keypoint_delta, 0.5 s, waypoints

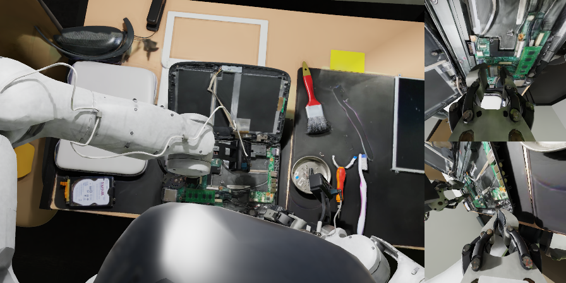R 126 986 40, -62 67 41, 56 74 -37, 0. L -40 992 149, 0 100 -1, -6 -1 -100, 25. Camera 1024, 0 98 21, 100 0 0

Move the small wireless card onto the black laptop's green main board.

R500500500 L501500503498500485500500515
